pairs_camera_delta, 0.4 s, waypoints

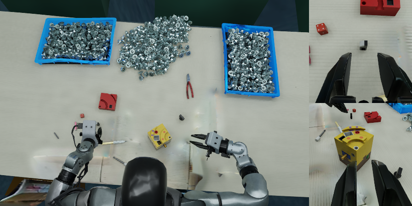R 149 138 1016, -89 -19 41, 32 -90 30, 17. L -250 109 1127, 5 -45 89, 100 8 -1, 33. Camera 1158, 1 -31 -95

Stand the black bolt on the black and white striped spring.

R: rotation rx=+0.0 ry=-0.1 rz=-0.1 grip=-1 | L: position x=+0 y=-14 z=+34 rotation rx=-0.7 ry=-0.1 rz=+0.1 grip=+1
